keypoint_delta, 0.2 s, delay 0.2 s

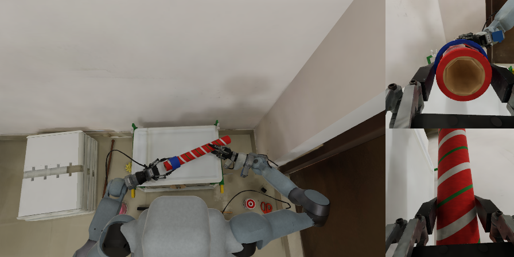R 112 1164 354, -93 -4 36, 10 -98 18, 50. L -90 1123 251, 91 -2 41, 40 17 -90, 64. Camera 1568, 1 93 37, 100 -2 0

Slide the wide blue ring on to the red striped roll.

R500500500504460507495541493 L500501500509504481492498520
